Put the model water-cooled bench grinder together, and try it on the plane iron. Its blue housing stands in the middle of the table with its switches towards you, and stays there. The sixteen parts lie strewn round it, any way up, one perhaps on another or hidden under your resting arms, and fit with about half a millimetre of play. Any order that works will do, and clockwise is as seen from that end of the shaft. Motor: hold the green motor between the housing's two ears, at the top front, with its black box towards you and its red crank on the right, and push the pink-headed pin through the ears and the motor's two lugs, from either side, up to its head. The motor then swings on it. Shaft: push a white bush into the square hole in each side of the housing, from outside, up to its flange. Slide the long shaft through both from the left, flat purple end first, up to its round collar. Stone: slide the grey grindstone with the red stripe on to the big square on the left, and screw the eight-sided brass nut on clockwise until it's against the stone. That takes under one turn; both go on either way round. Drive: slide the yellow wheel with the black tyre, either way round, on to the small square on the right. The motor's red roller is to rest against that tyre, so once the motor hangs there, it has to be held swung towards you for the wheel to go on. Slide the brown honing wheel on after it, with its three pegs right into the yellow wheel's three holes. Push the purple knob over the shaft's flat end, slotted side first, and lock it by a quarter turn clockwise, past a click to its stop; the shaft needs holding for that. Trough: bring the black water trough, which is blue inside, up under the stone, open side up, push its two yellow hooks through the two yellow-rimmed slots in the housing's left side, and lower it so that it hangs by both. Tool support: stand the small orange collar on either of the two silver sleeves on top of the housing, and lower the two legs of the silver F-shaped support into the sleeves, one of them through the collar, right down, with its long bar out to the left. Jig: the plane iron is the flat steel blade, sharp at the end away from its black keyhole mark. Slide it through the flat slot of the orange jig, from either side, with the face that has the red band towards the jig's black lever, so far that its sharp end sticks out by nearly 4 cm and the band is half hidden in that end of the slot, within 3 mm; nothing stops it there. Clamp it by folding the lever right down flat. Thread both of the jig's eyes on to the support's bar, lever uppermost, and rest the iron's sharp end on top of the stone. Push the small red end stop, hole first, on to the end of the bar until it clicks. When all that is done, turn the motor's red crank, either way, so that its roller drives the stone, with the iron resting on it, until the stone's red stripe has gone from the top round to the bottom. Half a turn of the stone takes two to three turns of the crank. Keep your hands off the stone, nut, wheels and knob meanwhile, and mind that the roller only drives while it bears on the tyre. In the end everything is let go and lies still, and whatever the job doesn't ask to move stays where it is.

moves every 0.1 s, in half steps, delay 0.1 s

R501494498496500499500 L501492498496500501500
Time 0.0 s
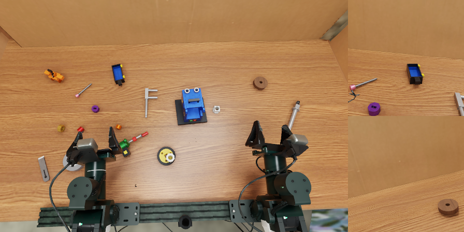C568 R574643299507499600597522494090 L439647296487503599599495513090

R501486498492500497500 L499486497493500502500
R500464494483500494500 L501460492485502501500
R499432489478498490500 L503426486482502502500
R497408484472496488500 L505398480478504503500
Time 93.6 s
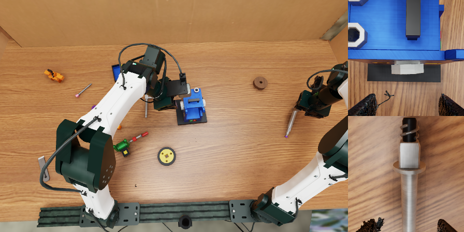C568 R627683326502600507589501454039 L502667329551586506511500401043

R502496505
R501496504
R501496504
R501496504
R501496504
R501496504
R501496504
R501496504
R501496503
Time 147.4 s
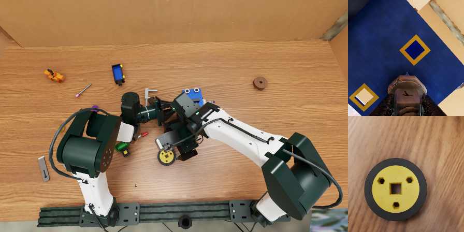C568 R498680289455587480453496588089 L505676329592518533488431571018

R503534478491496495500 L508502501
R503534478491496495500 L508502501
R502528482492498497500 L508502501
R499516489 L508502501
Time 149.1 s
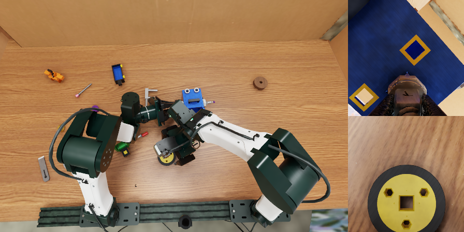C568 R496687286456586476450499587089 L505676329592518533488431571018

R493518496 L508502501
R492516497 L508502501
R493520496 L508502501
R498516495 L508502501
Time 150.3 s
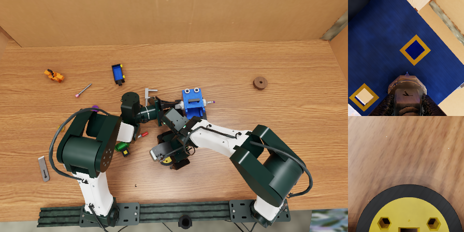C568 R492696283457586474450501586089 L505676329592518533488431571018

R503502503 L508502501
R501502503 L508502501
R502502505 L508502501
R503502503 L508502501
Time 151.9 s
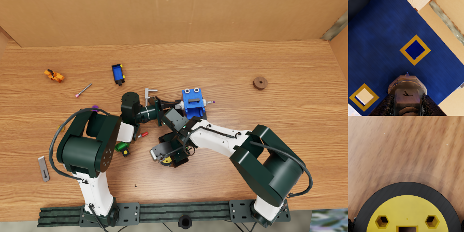C568 R492696283457587475451501587071 L505676329592518533488431571018

L508502501
L508502501
L508502501
L508502501
L508502501
L508502501
L508502501
L508502501
L508502501
L508502501
L508502501
L508502501
R500492500 L508502501
R500486500 L508502501
R505464504498504499490 L508502501
R512442508497508501490 L508502501
R525408513495516502490 L508502501
R529378527496526507490 L508502501
R541356529494536511490 L508502501
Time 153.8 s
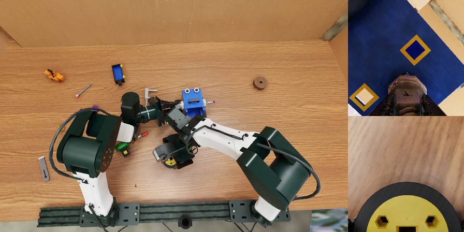C568 R498691281462588471455510589071 L505676329592518533488431571018

R547350524489540513490 L508502501
R554352508485544514490 L508502501
R555358500484544516490 L508502501
R553366488484546516490 L508502501
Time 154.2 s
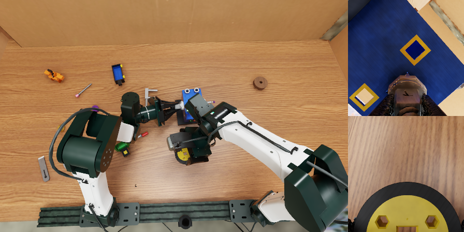C568 R509675282458586472473518595071 L505676329592518533488431571018

R550372483484546516490 L508502501
R538392488482546515490 L508502501
R527408495482546515490 L508502501
R516432508480544514490 L508502501
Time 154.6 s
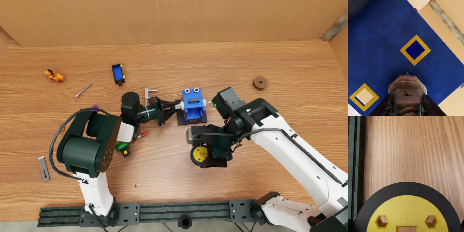C568 R521657278450582474500531595071 L505676329593518533488431571018

R509446516478544514490 L508502501
R504454525476546513490 L508502501
R504458527476546513490 L508502501
R504460527475546512490 L508502501
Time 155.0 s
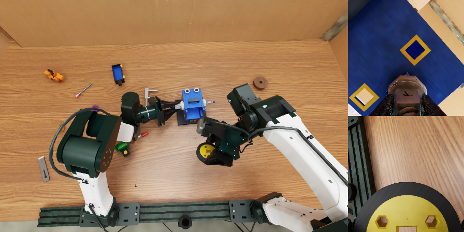C568 R525654280443578476522543588071 L505676329593518533488431571018

R504462527473546512490 L508502501
R505462527470546513490 L508502501
R507464530470546513490 L508502501
R506464532470544513490 L508502501
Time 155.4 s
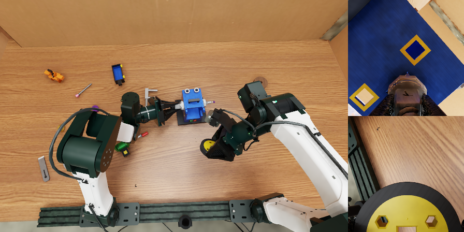C568 R528652283436574479541555573071 L505676329593518533488431571018

R507464530471544516490 L508502501
R508464532471544516490 L508502501
R510462531471544516490 L508502501
R511464529470544515490 L508502501
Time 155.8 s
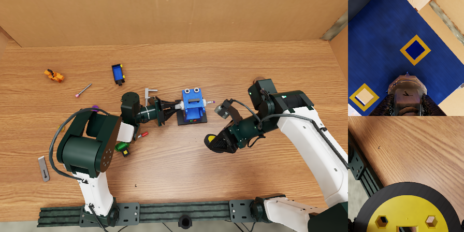C568 R531651287430569483554567551071 L505676329593518533488431571018

R512462532471544516490 L508502501
R514462532471544517490 L508502501
R515462535471544517490 L508502501
R515462535470544519490 L508502501
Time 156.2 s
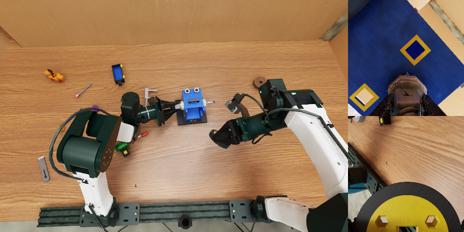C568 R535650291424565488561575526071 L505676329593518533488431571018

R516460533470544519490 L508502501
R518460534470544519490 L508502501
R520460534472542520490 L508502501
R522462535472542520490 L508502501
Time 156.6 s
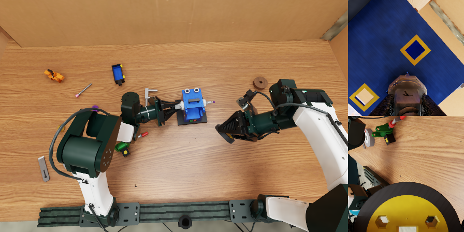C568 R539648294419559495559581498071 L505676329593518533488431571018

R524462536471542522490 L508502501
R524474548471542522490 L508502501
R523484563473540523490 L508502501
R519502574476536521490 L508502501
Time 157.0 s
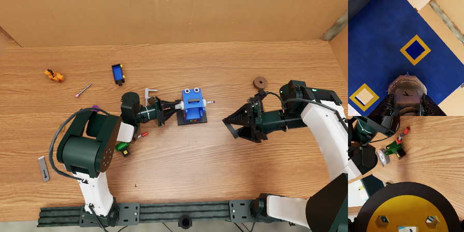C568 R544648299415553503550581471071 L505676329593518533488431571018

R516510582481534519490 L508502501
R511512578483530518490 L508502501
R511516573481528519490 L508502501
R511522572478526520490 L508502501
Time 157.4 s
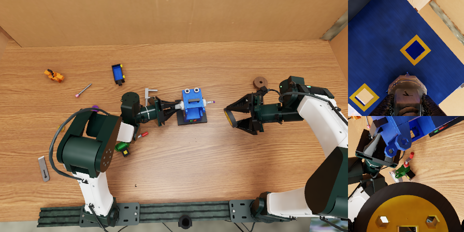C568 R547655311414550512540580455071 L505676329593518533488431571018

R511528572478526520490 L508502501
R508512556485520518490 L508502501
R509512554485520520490 L508502501
R509520560485520520490 L508502501
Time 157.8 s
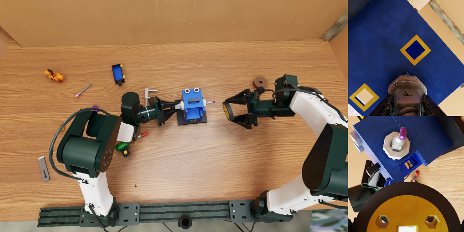C568 R548663319413547516531577444071 L505676329593518533488431571018

R512530563482522521490 L508502501
R509518548483518519490 L508502501
R501510540485514518490 L508502501
R496508537490512518490 L508502501
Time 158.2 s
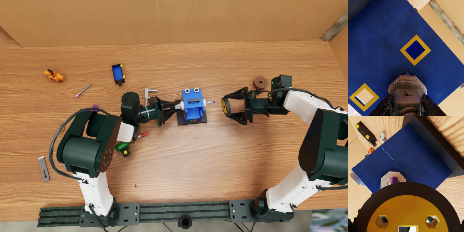C568 R549672327412543521520573434071 L505676329593518533488431571018

R491510533490510518490 L508502501
R488508523486508516490 L508502501
R487502513487506514490 L508502501
R481498506491504514490 L508502501
